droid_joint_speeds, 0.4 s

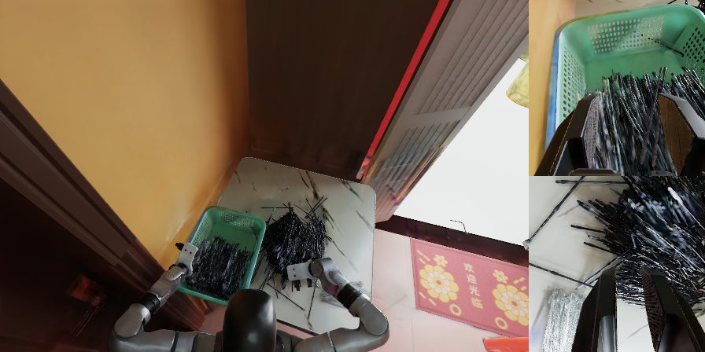R joints 81 -120 -88 -25 30 22 50, 259 -163 184, 28 27 -92, 93 18 33, 16. L joints -4 113 -22 -23 -95 -3 -3, 317 215 201, 80 -32 -51, -41 -91 -6, 40. Camera -56 -18 1102, 64 0 -77, 2 -100 1

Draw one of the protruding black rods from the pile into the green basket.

[0.00, 0.00, 0.00, 0.00, 0.00, 0.00, 0.00, 0.81, -0.12, 0.18, -0.22, -0.04, -0.25, -0.30, 0.00, 0.39]
